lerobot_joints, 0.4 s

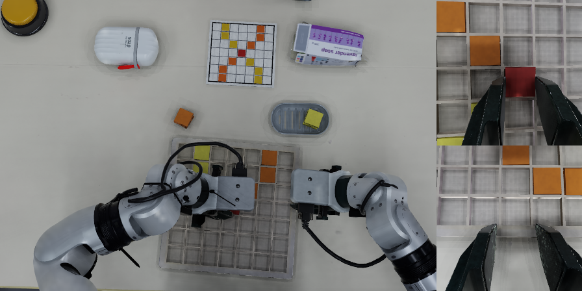R joints -15 -51 21 -20 2 32 66, 214 -112 18, 5 60 -80, 100 -8 0, 34. L joints -46 35 -53 -23 -6 61 -59, 195 -1 19, -14 -50 -85, -99 11 10, 24. Camera 141 3 864, 18 2 -98, -1 -100 -2
{"right_j1.pos": -14.8, "right_j2.pos": -51.1, "right_j3.pos": 20.7, "right_j4.pos": -20.1, "right_j5.pos": 2.1, "right_j6.pos": 31.8, "right_j7.pos": 65.7, "right_grip.pos": 42, "left_j1.pos": -46.1, "left_j2.pos": 35.4, "left_j3.pos": -52.8, "left_j4.pos": -23.2, "left_j5.pos": -5.8, "left_j6.pos": 61.0, "left_j7.pos": -59.2, "left_grip.pos": 30}

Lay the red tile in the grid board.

{"right_j1.pos": -14.6, "right_j2.pos": -51.1, "right_j3.pos": 21.2, "right_j4.pos": -20.3, "right_j5.pos": 1.3, "right_j6.pos": 32.9, "right_j7.pos": 65.0, "right_grip.pos": 41, "left_j1.pos": -46.2, "left_j2.pos": 35.8, "left_j3.pos": -52.5, "left_j4.pos": -22.8, "left_j5.pos": -5.9, "left_j6.pos": 60.8, "left_j7.pos": -59.4, "left_grip.pos": 17}
